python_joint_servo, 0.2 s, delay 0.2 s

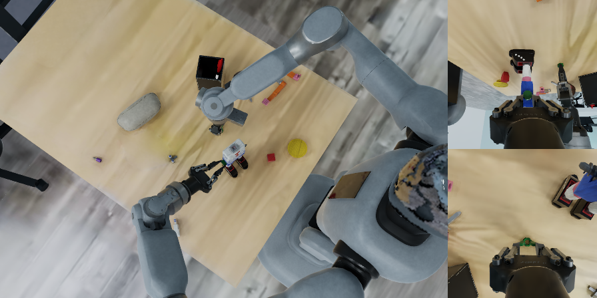R joints 17 74 -82 77 -21 36 -59, 492 -44 21, 0 -1 -100, -20 98 -1, 31. L joints -5 -32 72 -86 128 13 -59, 401 75 133, -21 -83 -52, 97 -24 0, 19. Camera 251 250 1356, 14 -18 -97, -82 -57 -1
right.servo_j([0.301, 1.296, -1.435, 1.345, -0.373, 0.633, -1.038])
right.gripper.move(0.031)
left.servo_j([-0.084, -0.563, 1.253, -1.505, 2.232, 0.219, -1.037])
left.gripper.move(0.019)

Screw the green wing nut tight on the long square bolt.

right.servo_j([0.345, 1.238, -1.415, 1.431, -0.361, 0.617, -1.036])
right.gripper.move(0.000)
left.gripper.move(0.000)
